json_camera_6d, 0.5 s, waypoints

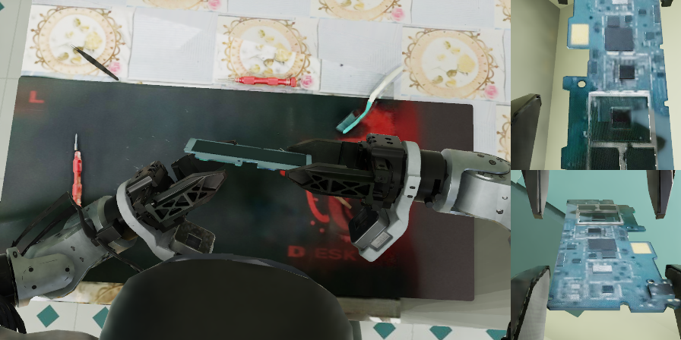R 40 -8 480, -99 -12 3, -8 42 -91, 46. L -32 -9 490, 84 -46 -29, 8 -42 90, 66. Camera 750, 0 -17 -99
{"right": {"position": [0.040, -0.008, 0.480], "rotation": [-0.093, 0.902, 0.422, -0.079, 0.416, -0.906], "gripper": 0.046}, "left": {"position": [-0.032, -0.009, 0.490], "rotation": [0.537, 0.782, 0.317, 0.078, -0.420, 0.904], "gripper": 0.066}}

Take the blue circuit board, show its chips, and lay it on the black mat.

{"right": {"position": [0.040, -0.008, 0.480], "rotation": [-0.093, 0.902, 0.422, -0.079, 0.416, -0.906], "gripper": 0.041}, "left": {"position": [-0.057, -0.004, 0.501], "rotation": [0.541, 0.781, 0.311, 0.086, -0.420, 0.904], "gripper": 0.066}}
